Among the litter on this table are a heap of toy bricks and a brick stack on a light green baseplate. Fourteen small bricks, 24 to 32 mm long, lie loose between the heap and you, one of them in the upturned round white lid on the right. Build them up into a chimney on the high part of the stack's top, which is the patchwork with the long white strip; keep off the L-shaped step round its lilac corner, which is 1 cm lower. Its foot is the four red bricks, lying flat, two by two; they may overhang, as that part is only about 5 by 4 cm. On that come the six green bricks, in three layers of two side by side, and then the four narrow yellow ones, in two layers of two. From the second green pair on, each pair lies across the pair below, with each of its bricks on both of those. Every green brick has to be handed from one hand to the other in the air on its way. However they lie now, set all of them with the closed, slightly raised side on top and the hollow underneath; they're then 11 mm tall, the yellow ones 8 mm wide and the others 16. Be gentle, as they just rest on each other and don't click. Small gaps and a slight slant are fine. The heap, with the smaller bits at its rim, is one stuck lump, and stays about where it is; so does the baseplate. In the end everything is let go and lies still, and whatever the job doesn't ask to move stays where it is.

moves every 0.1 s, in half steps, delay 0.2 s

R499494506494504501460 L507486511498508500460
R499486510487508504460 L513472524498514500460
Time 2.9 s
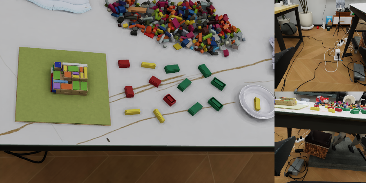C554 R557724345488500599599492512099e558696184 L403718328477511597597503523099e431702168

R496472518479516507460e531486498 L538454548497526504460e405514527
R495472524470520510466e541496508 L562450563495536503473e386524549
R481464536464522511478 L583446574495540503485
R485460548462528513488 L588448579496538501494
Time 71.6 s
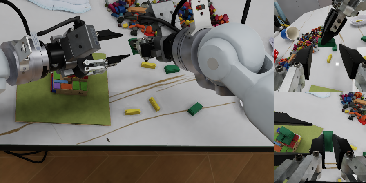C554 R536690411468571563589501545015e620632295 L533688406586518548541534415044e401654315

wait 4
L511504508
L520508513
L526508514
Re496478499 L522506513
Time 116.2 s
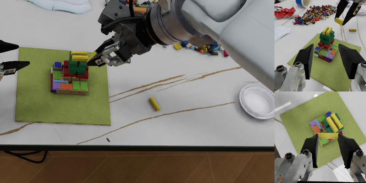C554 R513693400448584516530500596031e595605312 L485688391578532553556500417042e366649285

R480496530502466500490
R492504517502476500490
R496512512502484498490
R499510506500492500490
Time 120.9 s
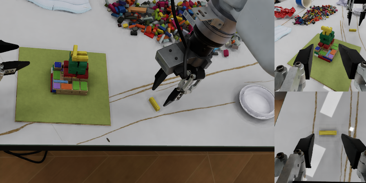C554 R555714395474595484449500586044e587614323 L485688391578532553556500417042e366649285

hold
R498512500
R496526497
R497532495
R497532494
R499522496
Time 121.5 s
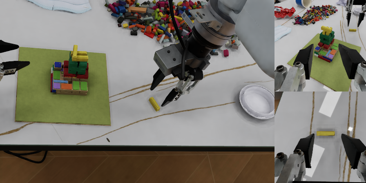C554 R555717395473595485450500586044e587614323 L485688391578532553556500417042e366649285

R499514496
R499508496500500500478
R501506496500500500478e492494503
R503504496498500500483e492494503
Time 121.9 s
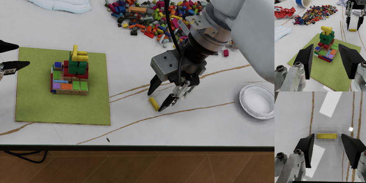C554 R554719395473595485449500586039e587615324 L485688391578532553556500417042e366649285

R504502499498498498492
R502500500500500498492
R500502498500500500492
hold
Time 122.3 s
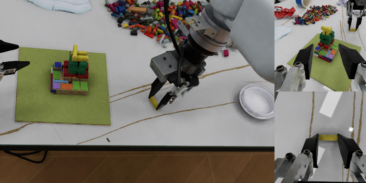C554 R554720395474595485449500586030e586614324 L485688391578532553556500417042e366649285

hold
R500488500
R500474500
R489454505500506500490
R479440509500514500490
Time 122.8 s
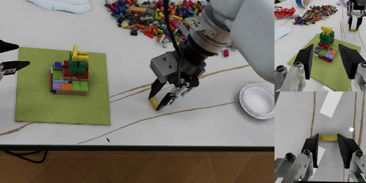C554 R554718394474595484449500586030e586613324 L485688391578532553556500417042e366649285

R445432515502522500490
R416430521502528500490
R396434522502528500490
R394438524502528500490
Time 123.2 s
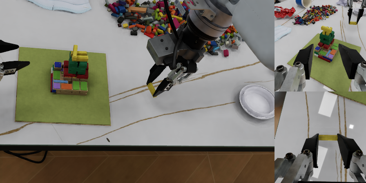C554 R545706397472595488464501593030e583608322 L485688391578532553556500417042e366649285

R394446524500528500490
R396452524500526500490
R412464522502526498490
R426472522502524498490
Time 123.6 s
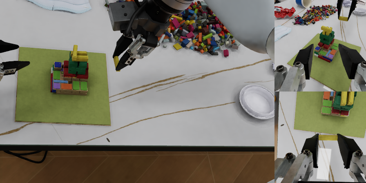C554 R523695401470595494484502599030e575602323 L485688391578532553556500417042e366649285

R452492512502518500490
R471506508502514500490
R492508501500508500490
R496502499
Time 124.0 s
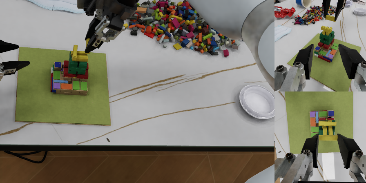C554 R513693405470595500499500600030e569599324 L485688391578532553556500417042e366649285

hold
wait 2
R492514501500500500508
R484528500
R486528496
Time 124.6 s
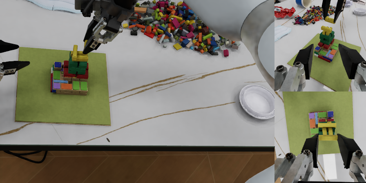C554 R512694405470595500500500600030e569600324 L485688391578532553556500417042e366649285

R493518495498498500500
R498506500
hold
hold
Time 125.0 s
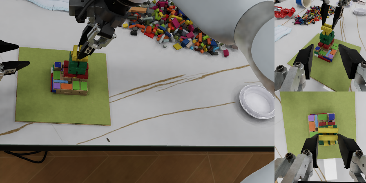C554 R510698404470595500500500600031e568601325 L485688391578532553556500417042e366649285

hold
R498500500500498500514
R500500500500500500510
R500500500500500500506
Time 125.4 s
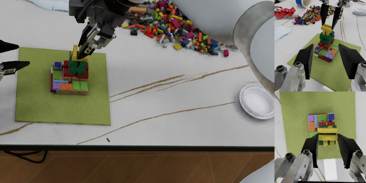C554 R510698404470595499499500600033e568601326 L485688391578532553556500417042e366649285

hold
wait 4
R502488500
R504476501
R506454503
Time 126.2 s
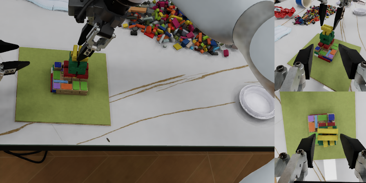C554 R510698404470595499499501600040e568601325 L485688391578532553556500417042e366649285

R508438503
R513420506
R517410506
R517414508502502500515
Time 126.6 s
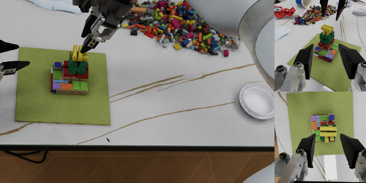C554 R511687403470595498498502600040e568598323 L485688391578532553556500417042e366649285

R515426506502502500515
R512460504502500498511
R507486505
R504500501
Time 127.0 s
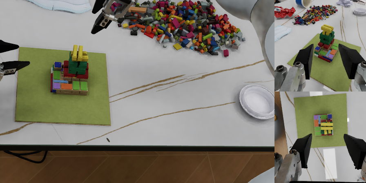C554 R514673404469595499499500600054e567594321 L485688391578532553556500417042e366649285

hold
hold
hold
hold
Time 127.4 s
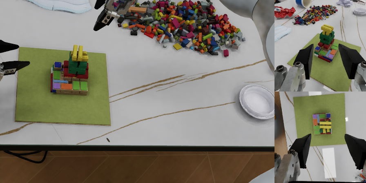C554 R514673405470595499499500600054e567593321 L485688391578532553556500417042e366649285

hold
hold
hold
hold
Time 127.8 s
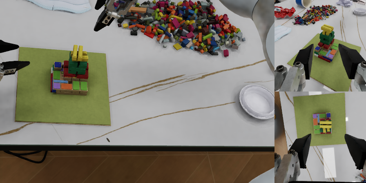C554 R514673404470595499499500600054e567593321 L485688391578532553556500417042e366649285

hold
hold
hold
hold
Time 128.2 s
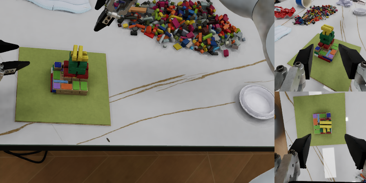C554 R515673404470595499499500600054e567593321 L485688391578532553556500417042e366649285

done
